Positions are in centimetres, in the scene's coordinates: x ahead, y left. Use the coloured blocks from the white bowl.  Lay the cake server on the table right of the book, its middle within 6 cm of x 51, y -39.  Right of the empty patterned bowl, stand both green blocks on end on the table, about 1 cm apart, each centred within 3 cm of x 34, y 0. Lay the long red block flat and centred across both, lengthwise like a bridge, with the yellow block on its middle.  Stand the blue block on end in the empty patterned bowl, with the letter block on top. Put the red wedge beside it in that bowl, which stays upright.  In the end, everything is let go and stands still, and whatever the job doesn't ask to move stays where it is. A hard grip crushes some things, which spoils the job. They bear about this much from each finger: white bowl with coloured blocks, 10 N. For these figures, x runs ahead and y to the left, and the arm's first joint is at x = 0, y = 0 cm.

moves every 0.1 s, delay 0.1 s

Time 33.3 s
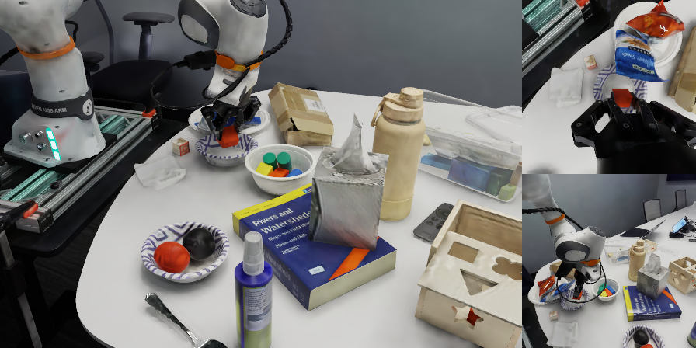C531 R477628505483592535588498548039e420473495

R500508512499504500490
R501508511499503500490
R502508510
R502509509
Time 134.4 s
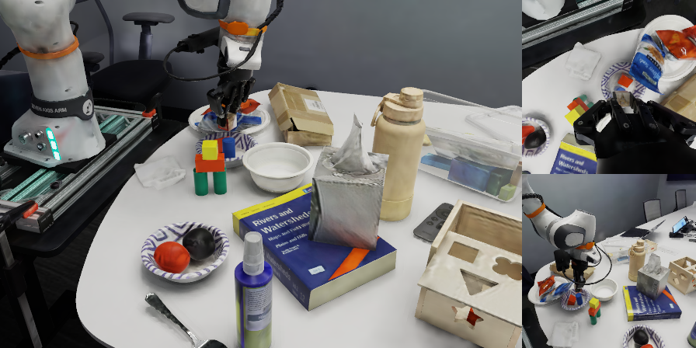C531 R478618501480597516560500580031e408469496

R504503501
R502501500
hold
R499498500
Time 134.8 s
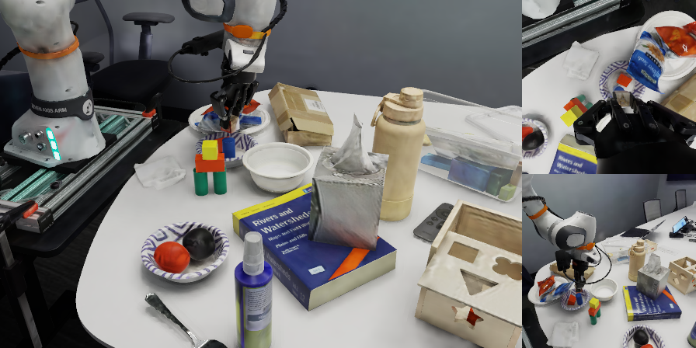C531 R479619502479597515560501580031e411470496

R499498500
R498498500
R498498500
R498498500
R498498500
R498498500
R498498500
R498504501
R497509502
R496512502
R496514502499499500490
R497516502
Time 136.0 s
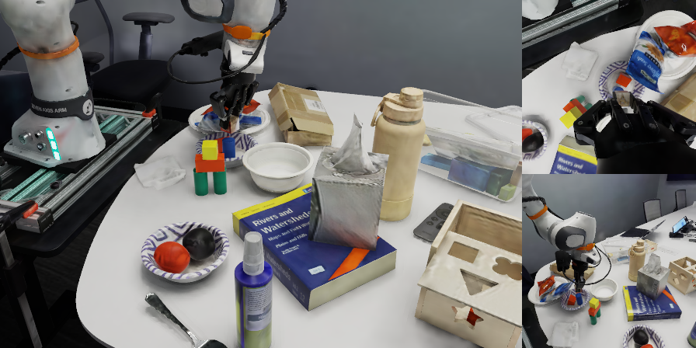C531 R479620502479597516561500579031e412470497

R498517503
R498515502
R498516502
R498516501
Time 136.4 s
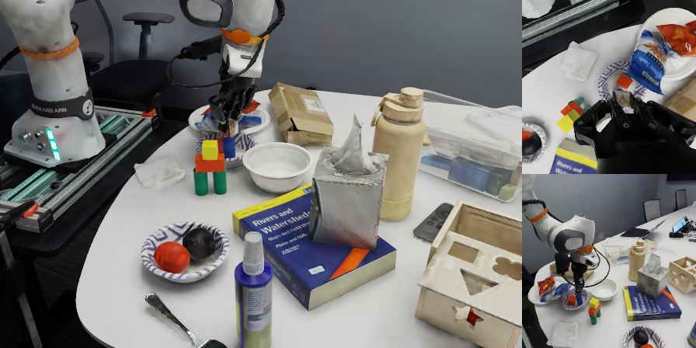C531 R478622503479597515561501579031e413470497

R498514501
R499511501
R499509501
R500507500
